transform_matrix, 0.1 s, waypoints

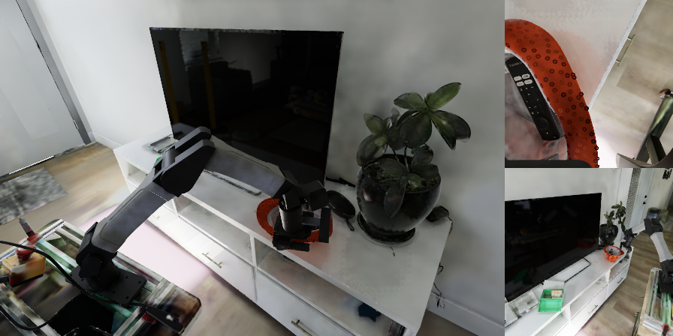R 318 -346 87, 25 -3 -97, -96 -8 -25, 65. Camera -215 -507 711, 77 34 -55, 36 -93 -7
matrix: 0.074 -0.965 0.252 0.318 -0.996 -0.084 -0.029 -0.346 0.050 -0.249 -0.967 0.087; gripper: 0.065

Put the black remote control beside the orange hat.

matrix: 0.070 -0.957 0.281 0.321 -0.994 -0.093 -0.066 -0.342 0.089 -0.275 -0.957 0.145
